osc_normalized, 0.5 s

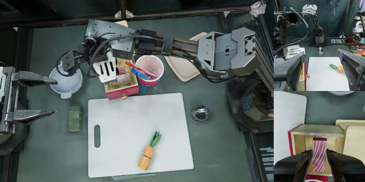R 134 51 119, -3 -3 -100, 98 18 -3, 25. L 10 170 294, 2 -100 3, -100 -2 7, 63. Camera -123 -13 715, 29 -2 -96, -8 -100 0

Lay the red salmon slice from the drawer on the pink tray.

[0.052, 0.040, 0.062, 0.123, 0.022, -0.005, 0.55, 0.000, 0.000, 0.000, 0.000, 0.000, 0.000, -1.00]
